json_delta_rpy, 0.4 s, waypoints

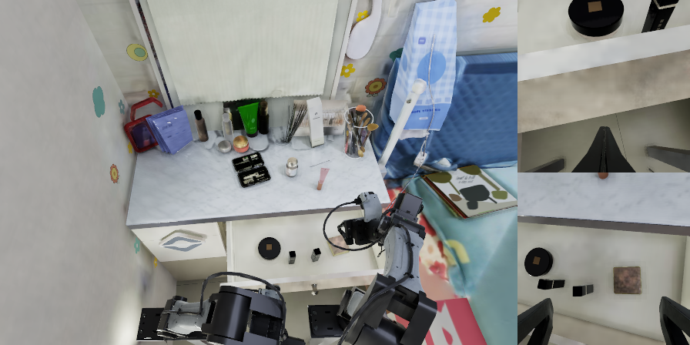R 238 -267 88, 50 31 -81, 25 -95 -20, 83. L 76 -15 -91, 75 -7 -66, -12 -99 -2, 0. Camera -131 -4 924, 56 1 -83, -1 -100 -2

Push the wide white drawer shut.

{"left": {"position": {"x": 73.3, "y": 2.9, "z": 7.5}, "rotation": {"roll": -1.1, "pitch": -6.4, "yaw": 0.8}}}
